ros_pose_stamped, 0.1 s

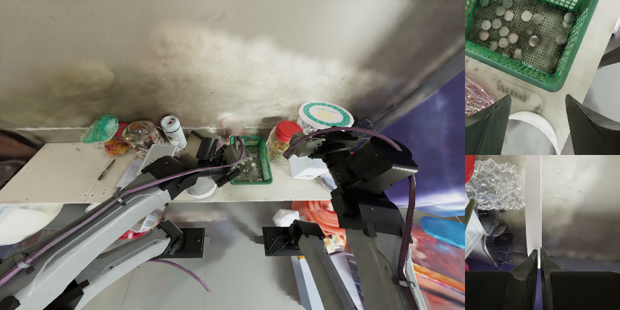R 279 -299 336, 99 -8 -12, 12 0 99, 2. L 224 20 174, 38 -66 -65, -91 -38 -14, 59. Camera 0 14 626, 55 -1 -84, -2 -100 1
right_pose: {position: {x: 0.2793, y: -0.2992, z: 0.3358}, orientation: {x: 0.547, y: 0.509, z: 0.448, w: 0.491}}
right_gripper: {position: 0.0024}
left_pose: {position: {x: 0.2244, y: 0.0204, z: 0.1743}, orientation: {x: 0.741, y: -0.527, z: 0.378, w: 0.175}}
left_gripper: {position: 0.0594}

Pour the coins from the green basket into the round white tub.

right_pose: {position: {x: 0.2622, y: -0.3296, z: 0.3589}, orientation: {x: 0.555, y: 0.481, z: 0.433, w: 0.523}}
right_gripper: {position: 0.0000}
left_pose: {position: {x: 0.2135, y: -0.0103, z: 0.1525}, orientation: {x: 0.683, y: -0.592, z: 0.379, w: 0.200}}
left_gripper: {position: 0.0597}
